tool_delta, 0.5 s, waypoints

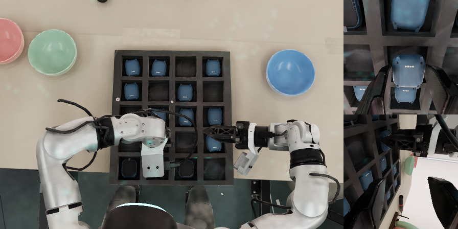R 94 851 148, -93 35 10, -35 -94 3, 48. L -36 931 138, 0 100 0, -100 0 1, 38. Camera 987, 0 97 22, 100 0 0

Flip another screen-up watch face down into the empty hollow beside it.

R500500500500500500501 L501500515500500501487
